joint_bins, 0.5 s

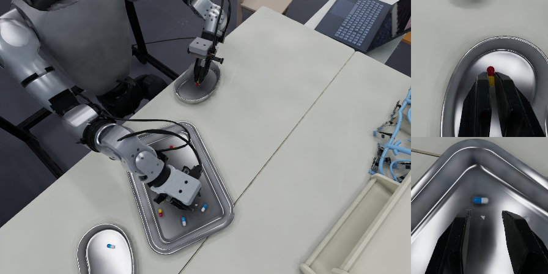R joints -56 -11 -4 20 10 76 2, 420 -117 45, 67 12 -74, 17 -99 -2, 30. L joints 2 66 1 -25 -25 27 -61, 205 154 54, 21 -68 -71, -96 -29 0, 6. Camera 503 -177 563, -28 35 -89, 77 64 1

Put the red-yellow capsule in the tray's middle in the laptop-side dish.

127 129 128 128 126 129 126 96 129 128 128 128 128 128 128 10
